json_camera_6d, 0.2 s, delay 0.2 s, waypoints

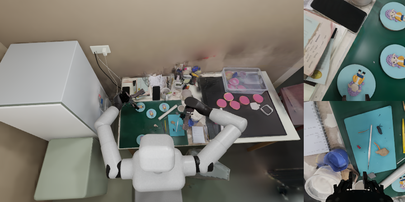R 275 150 1317, 1 47 88, -97 -19 12, 21. L -143 47 1470, 32 29 90, 53 73 -42, 42. Camera 1364, -2 -48 -88
{"right": {"position": [0.275, 0.150, 1.317], "rotation": [-0.225, 0.859, -0.459, -0.974, -0.192, 0.119], "gripper": 0.021}, "left": {"position": [-0.143, 0.047, 1.470], "rotation": [0.784, -0.616, -0.080, 0.533, 0.733, -0.422], "gripper": 0.042}}

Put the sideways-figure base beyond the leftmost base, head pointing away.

{"right": {"position": [0.274, 0.150, 1.317], "rotation": [-0.212, 0.859, -0.465, -0.977, -0.177, 0.118], "gripper": 0.021}, "left": {"position": [-0.144, 0.046, 1.474], "rotation": [0.787, -0.612, -0.078, 0.530, 0.735, -0.421], "gripper": 0.042}}
